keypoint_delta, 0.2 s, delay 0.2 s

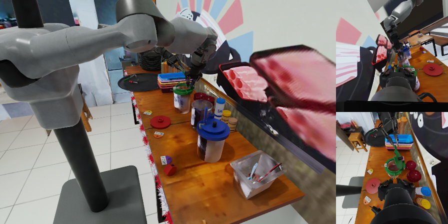R 117 378 875, -13 87 47, 96 0 26, 19. L 85 321 1025, 53 33 -78, -81 46 -36, 19. Camera 590, 0 53 85, 100 1 0

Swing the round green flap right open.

R500500500496500499504500501 L528499514505474492500497499
